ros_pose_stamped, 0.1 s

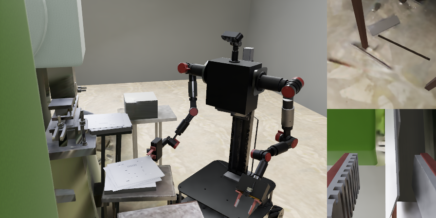R 513 -308 37, 96 29 0, 0 1 -100, 28. L 543 389 29, 73 0 -68, -1 -100 -1, 70. Base. Head -20 40. Camera 1670 896 979, -69 -64 -34, -68 73 0
right_pose: {position: {x: 0.5127, y: -0.3083, z: 0.0371}, orientation: {x: -0.566, y: 0.422, z: -0.420, w: 0.570}}
right_gripper: {position: 0.0281}
left_pose: {position: {x: 0.5429, y: 0.3894, z: 0.0289}, orientation: {x: -0.917, y: 0.006, z: -0.399, w: 0.000}}
left_gripper: {position: 0.0700}
base: {forward: 0.0000, left: 0.0000, turn_left: 0.000}
head: {pan: -0.349, tilt: 0.699}

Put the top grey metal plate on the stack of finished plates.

right_pose: {position: {x: 0.5127, y: -0.3087, z: 0.0339}, orientation: {x: -0.568, y: 0.425, z: -0.419, w: 0.567}}
right_gripper: {position: 0.0000}
left_pose: {position: {x: 0.5428, y: 0.3894, z: 0.0286}, orientation: {x: -0.917, y: 0.006, z: -0.400, w: 0.000}}
head: {pan: -0.347, tilt: 0.698}
